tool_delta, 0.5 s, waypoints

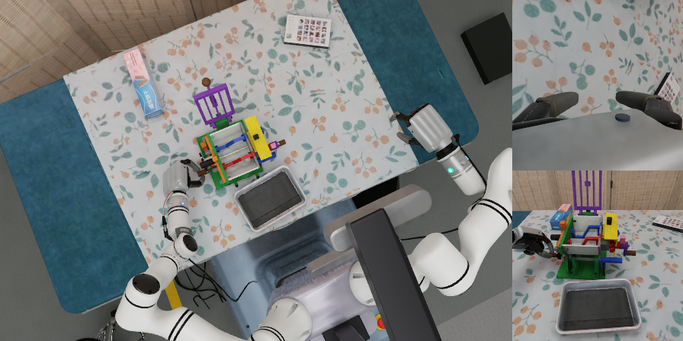R 382 1185 248, -56 81 16, -51 -49 70, 39, tips -11 67 131, -10 128 138, -17 87 81, -34 86 77, -53 91 74. L -162 1338 136, 66 74 16, -51 28 81, 15, tips -5 75 132, -3 115 139, 7 85 85, 25 87 81, 44 93 78. Camera 1385, 0 99 11, 100 0 0

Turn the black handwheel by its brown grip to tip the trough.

R500501500500500499507t500500500i500499500m500500500 L504513502496499501485t500500500i500500500m500500500l500500500
